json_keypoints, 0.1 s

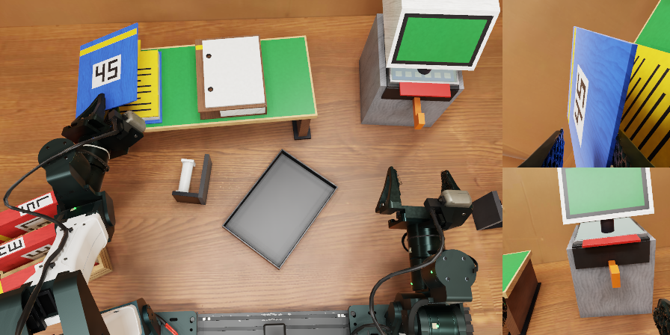R 242 -263 216, 100 -6 1, -6 -99 -11, 97. L 406 301 215, 98 -9 -18, -20 -50 -85, 31. Camera 16 22 931, 34 1 -94, -3 -100 -2
{"right": {"points": [121.8, -255.3, 214.9, 245.2, -204.9, 222.1, 238.0, -320.7, 209.6]}, "left": {"points": [288.6, 311.0, 235.8, 401.3, 288.0, 193.1, 411.2, 313.3, 236.1]}}

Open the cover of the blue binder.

{"right": {"points": [121.8, -255.3, 215.0, 245.1, -204.9, 222.2, 237.9, -320.7, 209.7]}, "left": {"points": [285.3, 345.2, 245.3, 396.6, 303.7, 214.8, 407.9, 343.6, 243.6]}}
